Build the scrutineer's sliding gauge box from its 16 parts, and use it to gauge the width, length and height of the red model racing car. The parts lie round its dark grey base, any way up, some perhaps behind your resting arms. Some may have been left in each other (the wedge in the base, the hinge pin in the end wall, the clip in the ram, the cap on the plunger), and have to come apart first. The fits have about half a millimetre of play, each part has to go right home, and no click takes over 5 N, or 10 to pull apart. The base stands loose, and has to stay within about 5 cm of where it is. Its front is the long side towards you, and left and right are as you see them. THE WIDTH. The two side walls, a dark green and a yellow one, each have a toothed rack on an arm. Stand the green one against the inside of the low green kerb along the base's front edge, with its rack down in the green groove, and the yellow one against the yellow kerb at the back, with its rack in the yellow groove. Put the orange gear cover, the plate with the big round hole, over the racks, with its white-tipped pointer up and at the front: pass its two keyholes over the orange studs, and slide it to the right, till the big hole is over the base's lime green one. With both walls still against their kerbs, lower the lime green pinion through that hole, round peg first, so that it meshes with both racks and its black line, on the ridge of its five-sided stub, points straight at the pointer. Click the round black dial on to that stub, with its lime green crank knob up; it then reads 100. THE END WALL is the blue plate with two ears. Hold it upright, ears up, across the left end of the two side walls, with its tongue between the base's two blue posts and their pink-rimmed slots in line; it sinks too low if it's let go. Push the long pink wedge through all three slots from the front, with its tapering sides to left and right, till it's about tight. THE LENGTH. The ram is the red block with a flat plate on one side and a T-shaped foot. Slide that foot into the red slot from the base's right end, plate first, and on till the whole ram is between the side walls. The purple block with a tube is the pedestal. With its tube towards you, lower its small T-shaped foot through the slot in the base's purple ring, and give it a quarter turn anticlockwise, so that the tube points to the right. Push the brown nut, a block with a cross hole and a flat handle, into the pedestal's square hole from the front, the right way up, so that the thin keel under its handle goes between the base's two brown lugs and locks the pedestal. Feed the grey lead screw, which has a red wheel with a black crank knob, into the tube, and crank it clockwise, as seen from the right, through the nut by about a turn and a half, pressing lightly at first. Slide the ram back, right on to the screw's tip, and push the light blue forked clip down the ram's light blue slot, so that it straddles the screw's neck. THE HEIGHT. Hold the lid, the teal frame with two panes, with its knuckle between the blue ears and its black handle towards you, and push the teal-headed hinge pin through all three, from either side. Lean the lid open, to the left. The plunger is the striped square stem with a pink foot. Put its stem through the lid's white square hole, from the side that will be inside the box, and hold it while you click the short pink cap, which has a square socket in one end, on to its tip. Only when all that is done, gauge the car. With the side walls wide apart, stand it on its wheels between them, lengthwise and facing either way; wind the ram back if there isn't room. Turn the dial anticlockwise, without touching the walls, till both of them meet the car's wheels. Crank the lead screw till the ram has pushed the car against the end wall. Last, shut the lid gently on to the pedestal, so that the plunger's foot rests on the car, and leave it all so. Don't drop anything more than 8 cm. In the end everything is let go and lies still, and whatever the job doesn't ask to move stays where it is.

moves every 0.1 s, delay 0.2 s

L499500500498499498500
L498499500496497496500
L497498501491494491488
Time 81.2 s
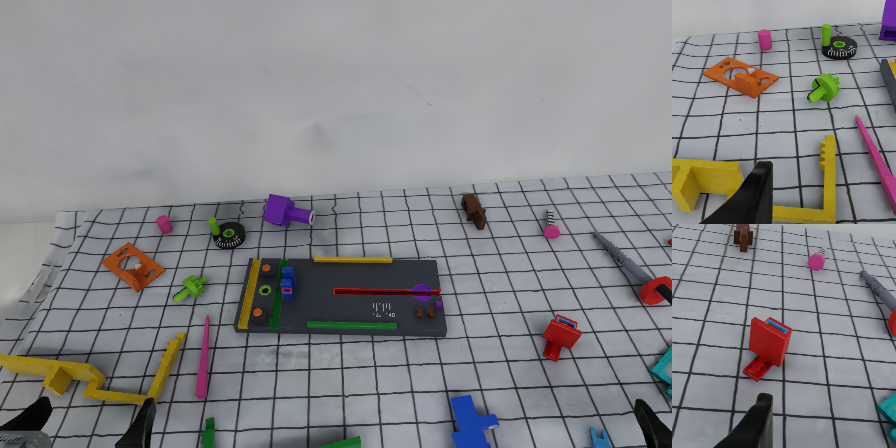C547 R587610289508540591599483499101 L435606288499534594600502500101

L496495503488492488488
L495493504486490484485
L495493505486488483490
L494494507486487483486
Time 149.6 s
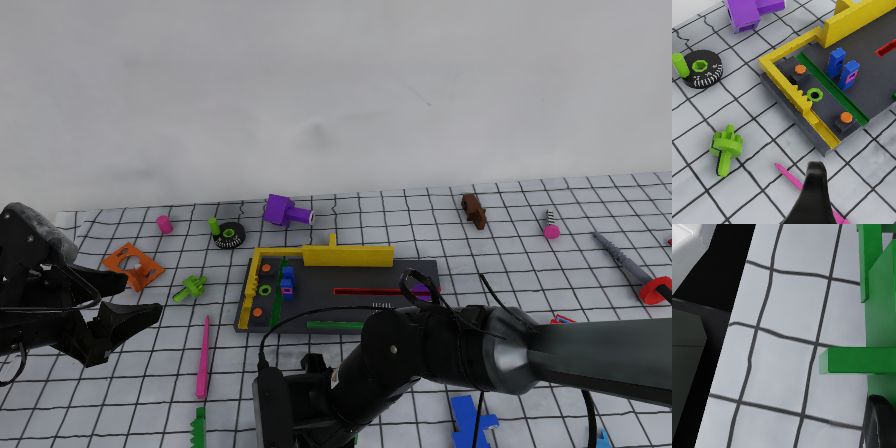C547 R481629284450586489477499597008 L442593311550562560579496438059

R500498508500501501493
R501495516500503501493
R502491529500504501493
R504489540500506500493
R505490543499507500493
R508492543499507499493
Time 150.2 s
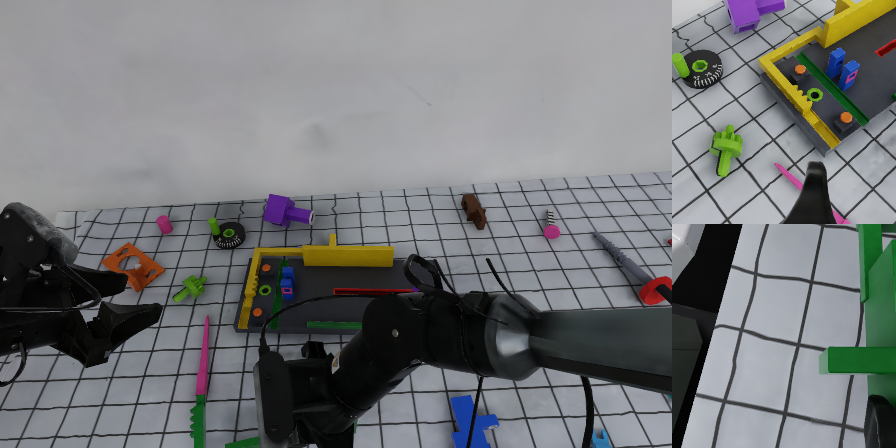C547 R481626290448585491479498598008 L442593311550562560579496438059

R511493542499507498493
R513493543499507498493
R515493543499508498493
R518494543499508498493
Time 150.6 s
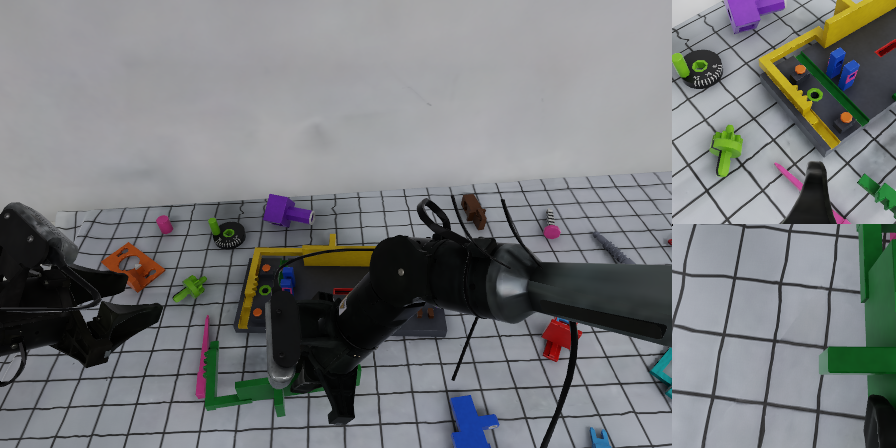C547 R484621306448585495488498599008 L442593311550562560579496438059

R519494542499508498493
R521495541500508498493
R522495541500508498493
R520497534500507498493
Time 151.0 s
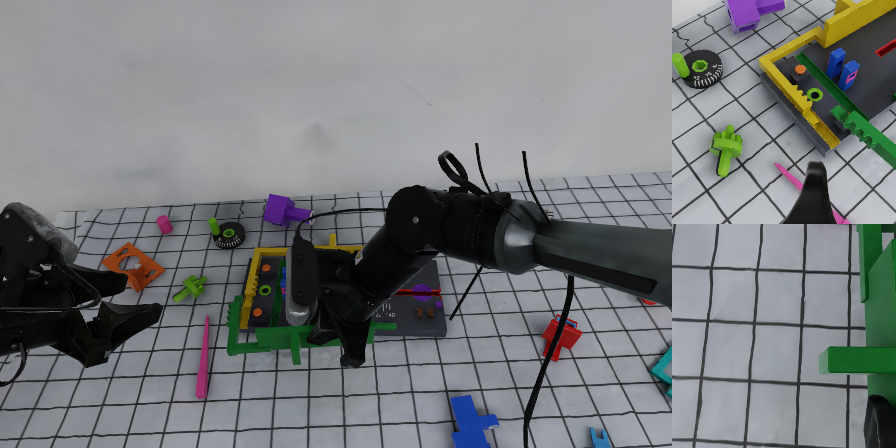C547 R489618317448586499495498600008 L442593311550562560579496438059

R518503529499506498493
R518509526499505498493
R512509518499504498493
R509515513
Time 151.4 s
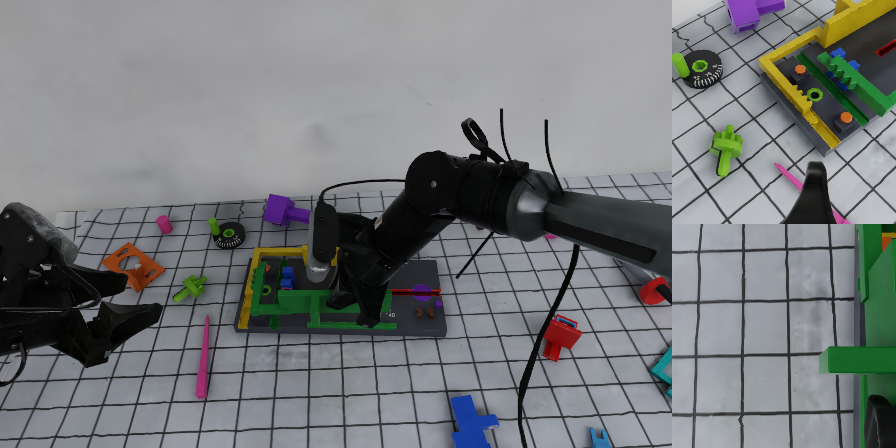C547 R495617327450587502502498600008 L442593311550562560579496438059

R505519508
R503518506
R503519505
R501517505
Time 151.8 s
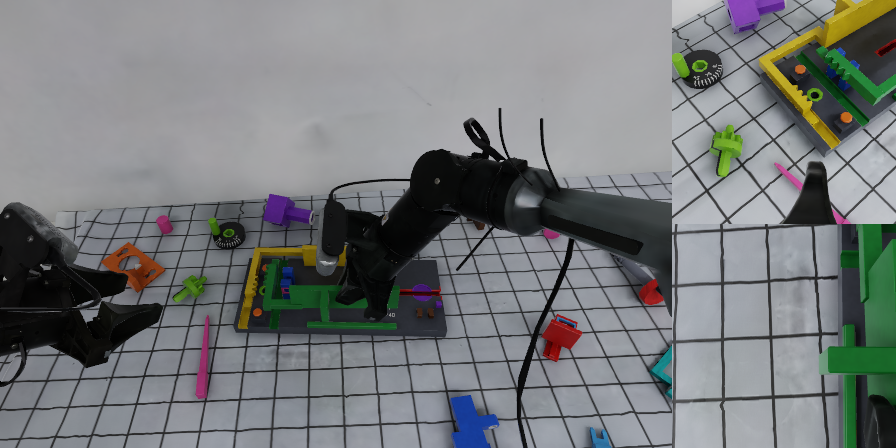C547 R497621329452588502503500600008 L442593311550562560579496438059

R500516506
R500515505
R501514505
R501514505
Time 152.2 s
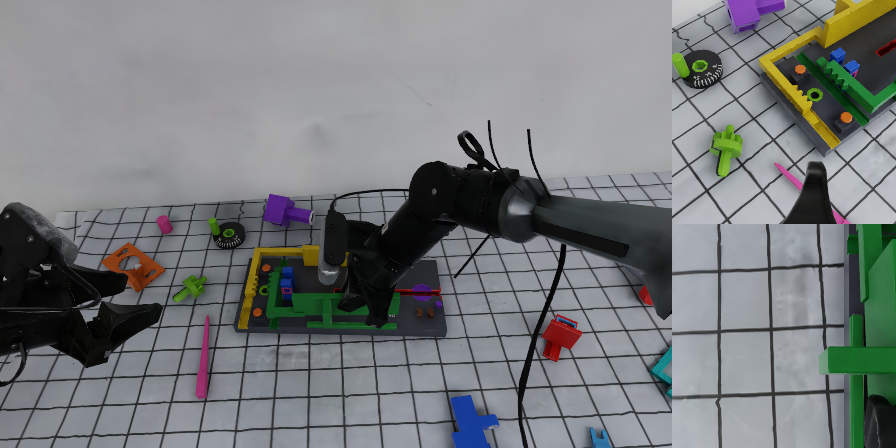C547 R497625329452588501502500600008 L442593311550562560579496438059

R501514505
R501512505
R501509505
R501506505
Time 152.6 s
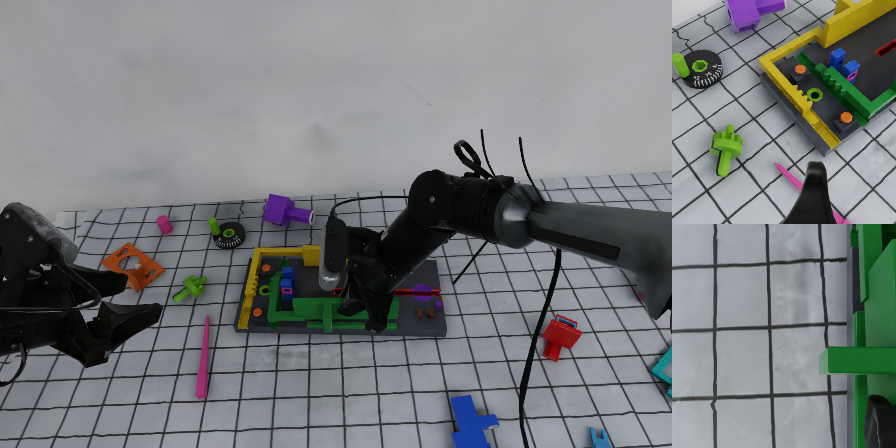C547 R497627329452588501502500600008 L442593311550562560579496438059

R501505505
R501505505
R501505505
R501505504
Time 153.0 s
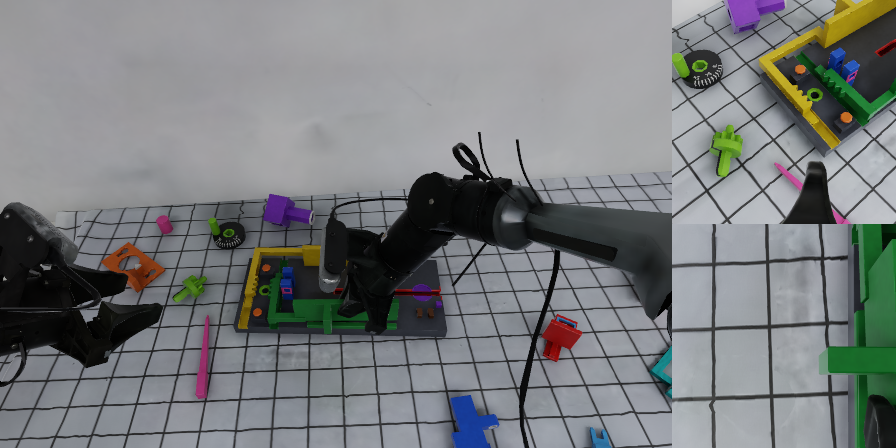C547 R497628329452588501502500600008 L442593311550562560579496438059

R501503502
hold
hold
hold
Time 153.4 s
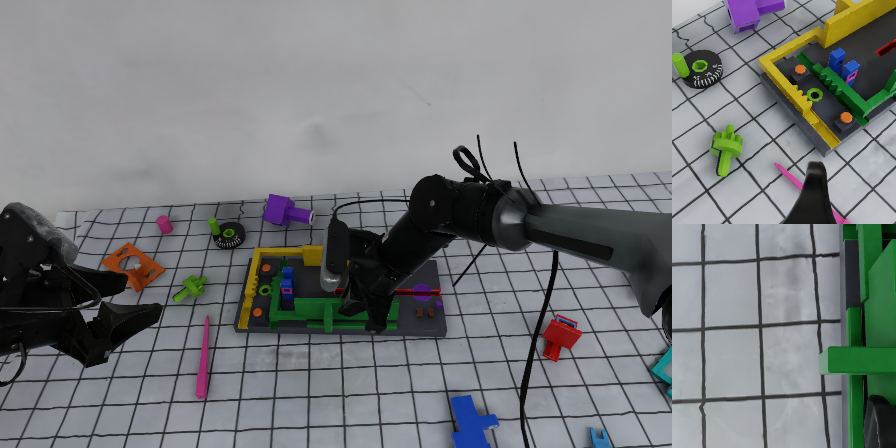C547 R497629330451587502504499600008 L442593311550562560579496438059

hold
R499502500
R498503500
R497505501500500501493
R497506501
R499504501
R502503500
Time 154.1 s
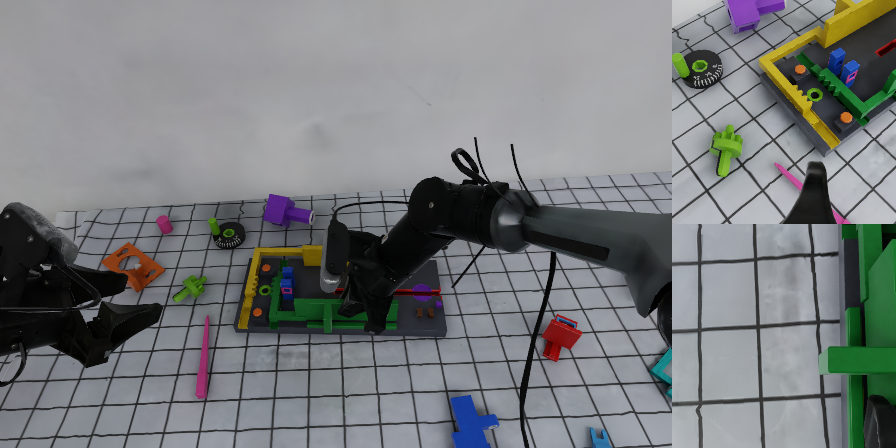C547 R497630330451587502504500600008 L442593311550562560579496438059

R503502500
R503503500
R502504498
R500504497
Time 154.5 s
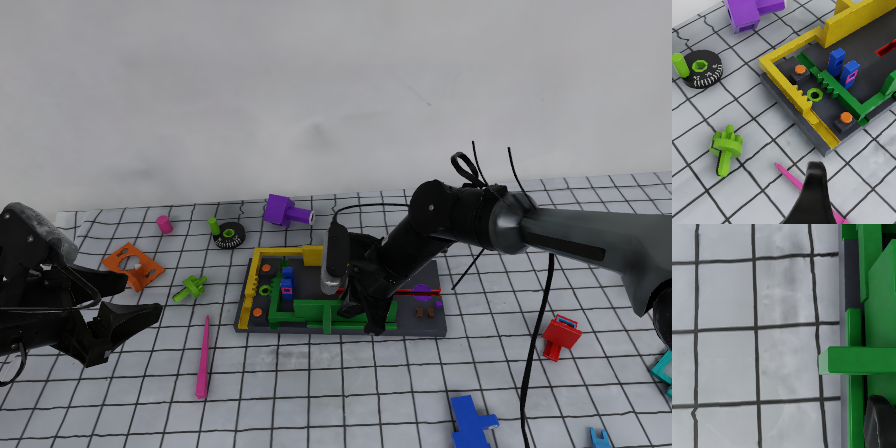C547 R497631331450587503503499600008 L442593311550562560579496438059

R500504496
R501504495
R501503495
R501503496
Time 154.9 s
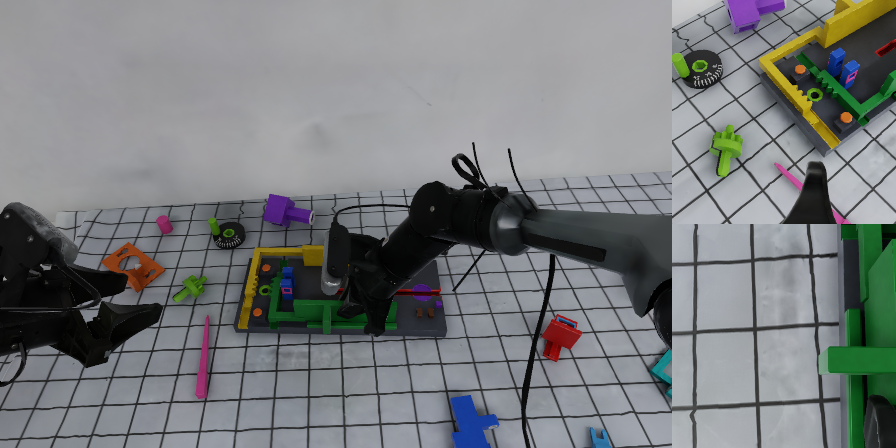C547 R497631331450586503504499600008 L442593311550562560579496438059

R501503496
R501503496
R501503496
R501503497
R501503497
R501503498
R501502498
R501502498
R501502498
R501502498
R501502498
R501502499
R501502499
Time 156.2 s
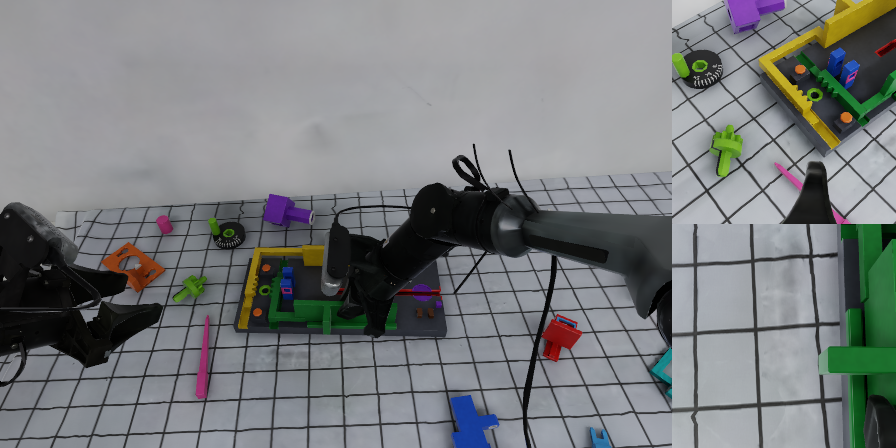C547 R497631330450586504505499600008 L442593311550562560579496438059

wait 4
R502501500
R503501501
R503502501
R504502501
R502503500
R501504499
R500504498
R500504497
R501504497
R501504498
R501504498
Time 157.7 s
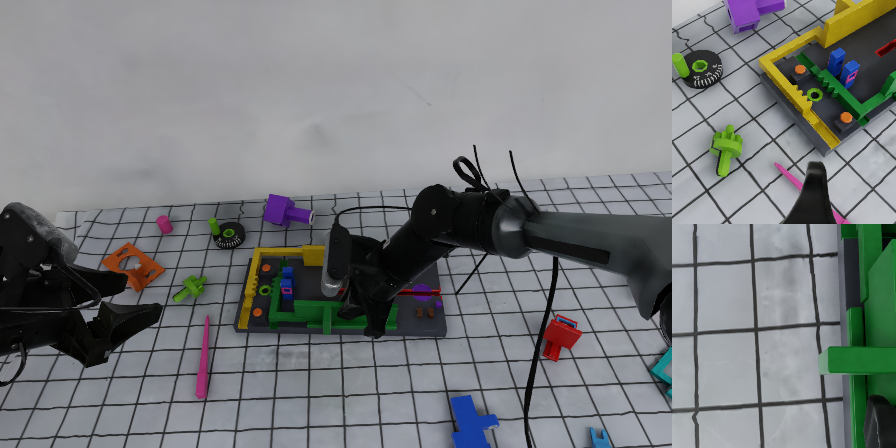C547 R497631330450586504505498600008 L442593311550562560579496438059

R501504498
R501504499
R501503499
R501503498
R501503498
R501503498
R501502498
R501502498
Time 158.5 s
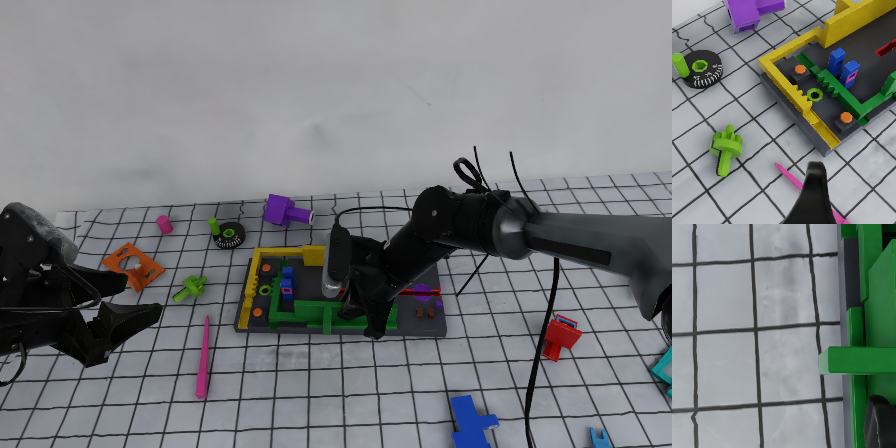C547 R497631330449586505505498600008 L442593311550562560579496438059

R500502498
R500502499
R500502499
hold
R500502499
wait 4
R501500500
R501499500500499499493
R500496501
R500493502
R501493503
R501492503500501499493
R501493502
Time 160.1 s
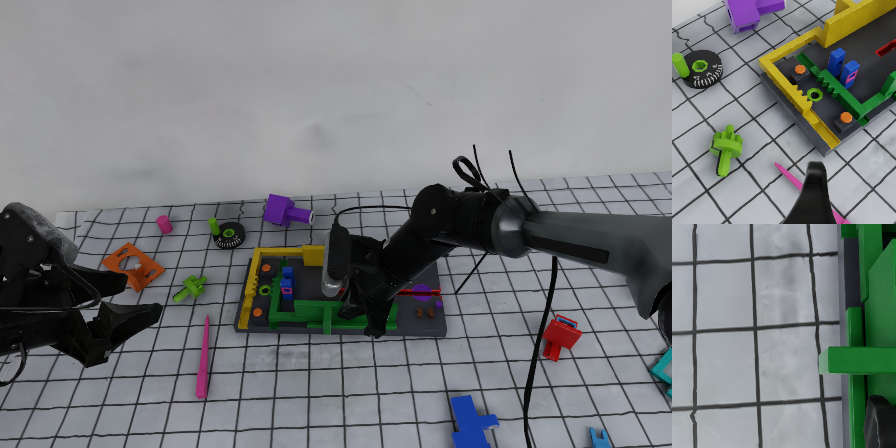C547 R497631330450586504504498600008 L442593311550562560579496438059

R500493502
R499491503
R499491502
R498491502
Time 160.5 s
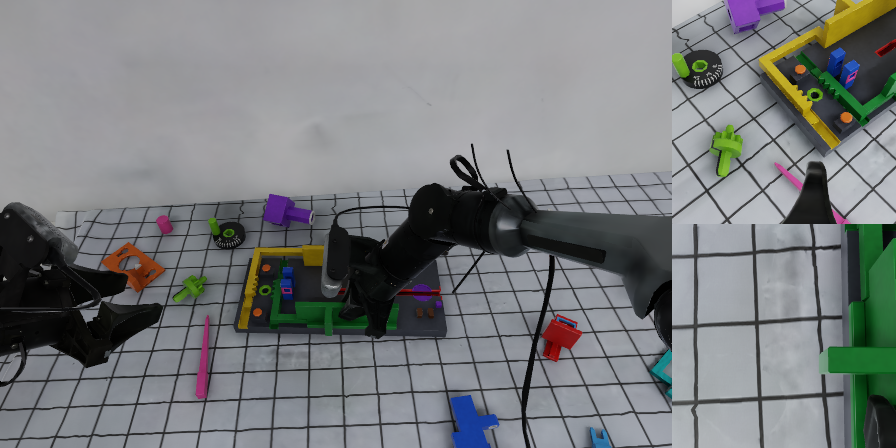C547 R497632330451587503504499600008 L442593311550562560579496438059

R499491502
R499491502
R499492502
R499492502
R499492503
R499493503
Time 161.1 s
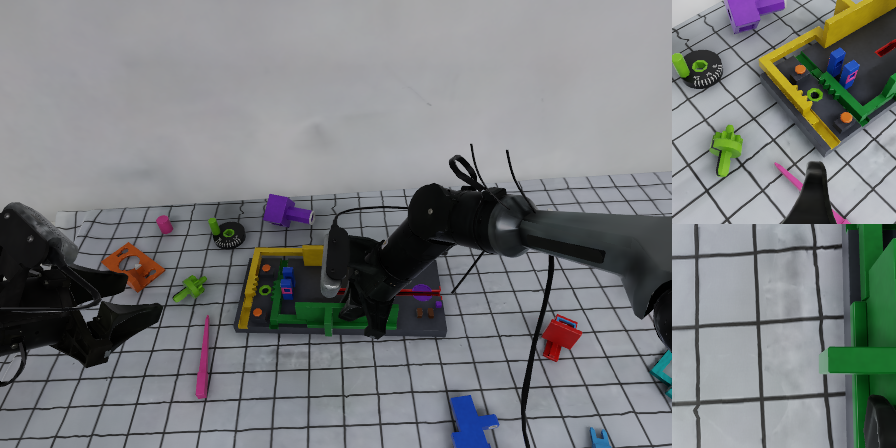C547 R497632330452588503504499600008 L442593311550562560579496438059

R499493502
R499494502
R499494502
R499494502
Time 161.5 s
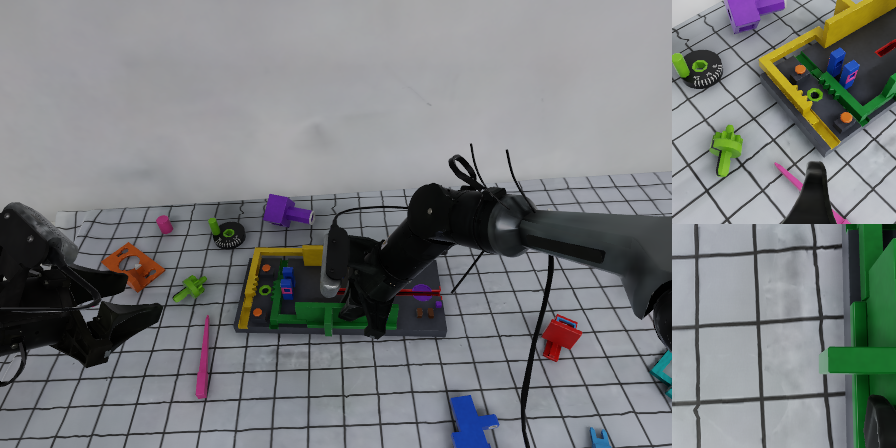C547 R497632330452588503504499600008 L442593311550562560579496438059

R499495502
R499495502
R499496502
R499498502
R499500502
R498501503
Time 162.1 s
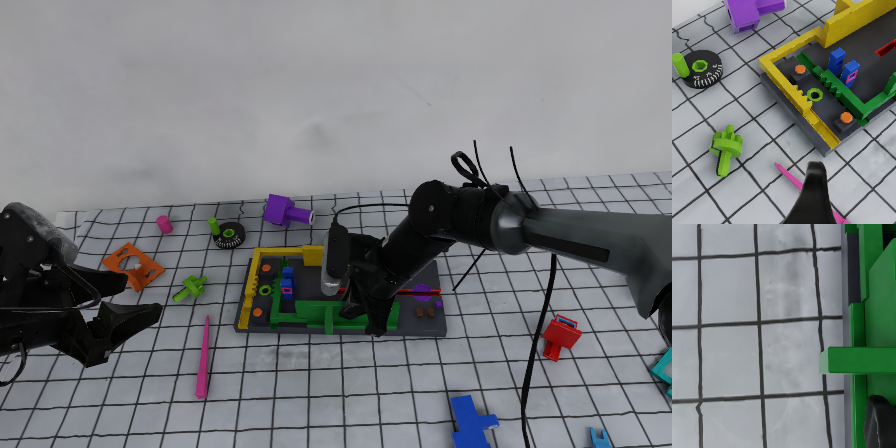C547 R498630330452588502504500600008 L442593311550562560579496438059

R497501503
R498501503
R498501502
R498501502
R498501502
R498501501
R498501501
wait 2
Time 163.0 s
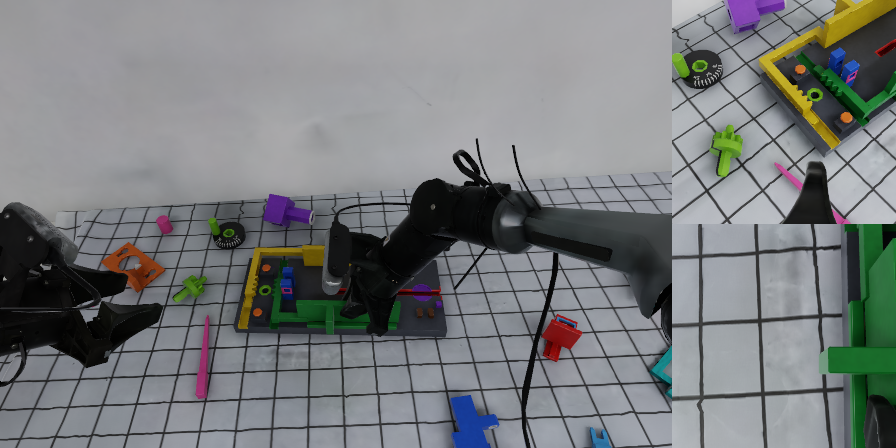C547 R498630330452588503504499600008 L442593311550562560579496438059

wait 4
R499500501500500501493
R498501501
R497501501
R497501501
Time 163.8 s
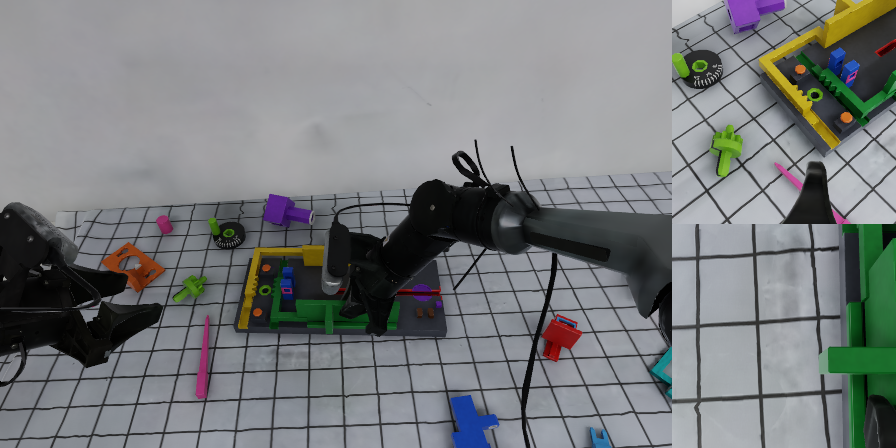C547 R497631330451587502504499600008 L442593311550562560579496438059

R498500501
R499501501
R500502501
R500503501
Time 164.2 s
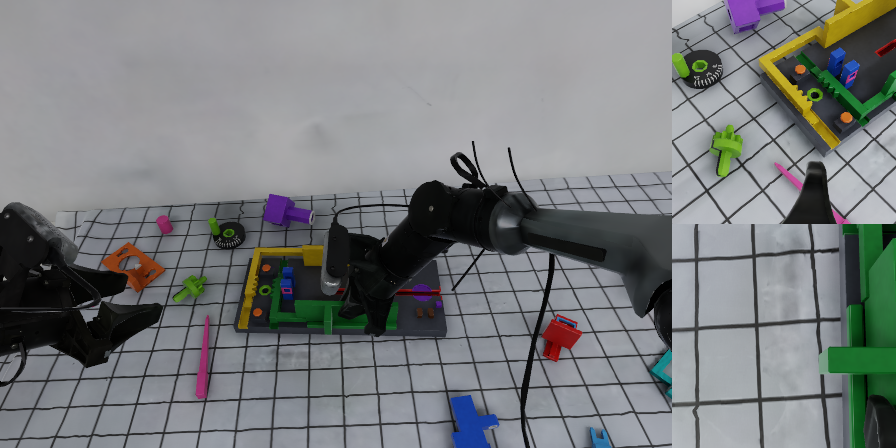C547 R497631331451587503504499600008 L442593311550562560579496438059

R501503500
R500503498
R500504496
R500504496
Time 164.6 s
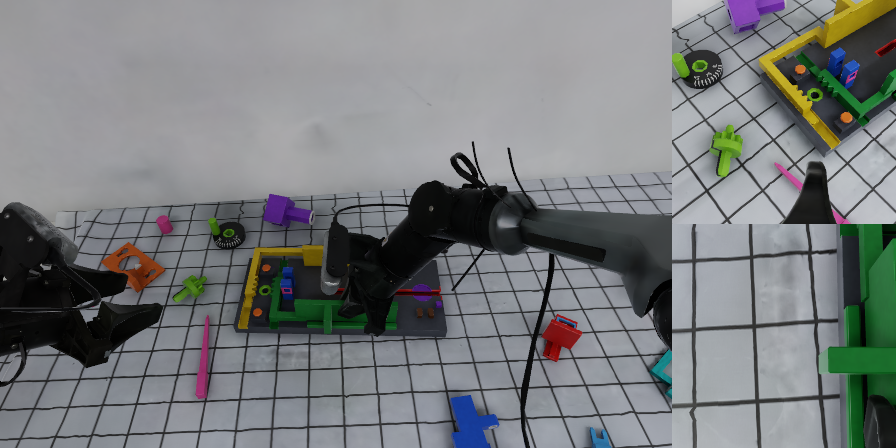C547 R497631331451587503504499600008 L442593311550562560579496438059

R500504496
R500503496
R500503496
R500503497
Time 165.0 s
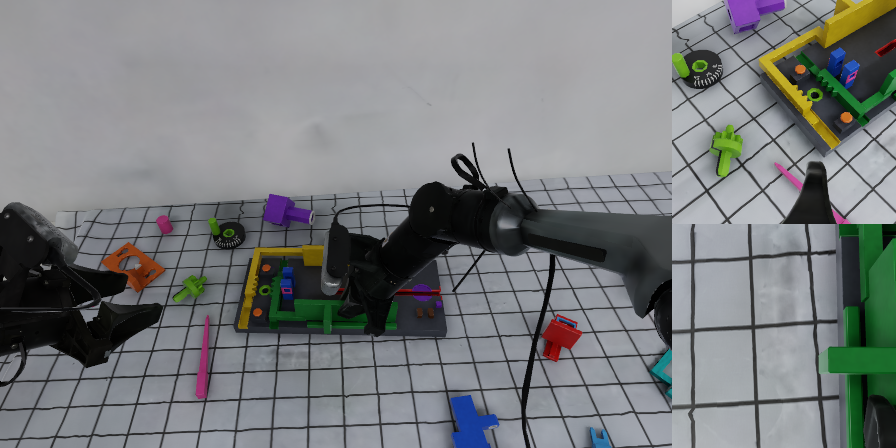C547 R497631331450587504505499600008 L442593311550562560579496438059

R500503497
R500503497
R500503497
R500503497
R500503497
R500503497
R500502498
